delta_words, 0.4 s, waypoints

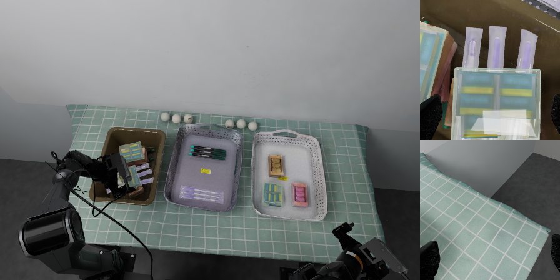R 456 797 113, 68 57 46, 56 1 -83, 100. L -277 879 338, 45 87 21, 43 -1 -90, 99. Camera 980, 1 87 49, 100 -2 0

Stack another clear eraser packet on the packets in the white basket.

R right 0 tipaway 0 L right 1 down 3 tipleft 1 open 1
